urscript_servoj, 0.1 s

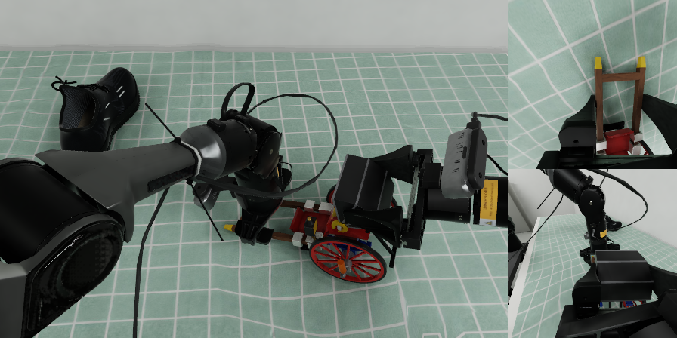R joints 2 90 -42 -85 -61 48, 319 -93 156, 35 87 -35, 93 -37 0, 80. L joints -37 121 -89 -2 48 -106, 365 23 22, 13 -15 -98, 93 -33 18, 73. Camera 12 52 577, 63 -1 -77, -1 -100 1
servoj([0.0311, 1.5637, -0.7286, -1.4883, -1.0569, 0.8371]) # right
rq_move(51) # right
servoj([-0.6511, 2.1094, -1.5452, -0.0333, 0.8383, -1.8451]) # left
rq_move(69) # left

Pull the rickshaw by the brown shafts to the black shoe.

servoj([0.0078, 1.5989, -0.6964, -1.4308, -1.1221, 0.7549]) # right
rq_move(54) # right
servoj([-0.6512, 2.1094, -1.5459, -0.0351, 0.8382, -1.8451]) # left
rq_move(77) # left
